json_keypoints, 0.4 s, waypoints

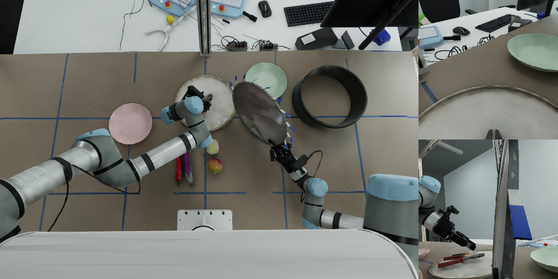R 446 -327 99, 78 61 10, 62 -78 -11, 11. L 694 -10 66, 56 -54 -62, -69 -72 1, 57. Camera 125 -32 1363, 25 1 -97, -1 -100 -1
{"right": {"points": [351.8, -400.8, 86.8, 436.1, -315.2, 101.2, 455.5, -339.4, 97.6]}, "left": {"points": [626.5, 55.1, 140.6, 667.8, -38.0, 66.5, 720.7, 17.5, 65.9]}}

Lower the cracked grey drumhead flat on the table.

{"right": {"points": [351.7, -401.1, 86.9, 439.3, -319.6, 100.5, 452.0, -335.5, 98.2]}, "left": {"points": [612.2, 69.2, 165.4, 653.0, -24.0, 91.2, 706.1, 30.9, 90.8]}}
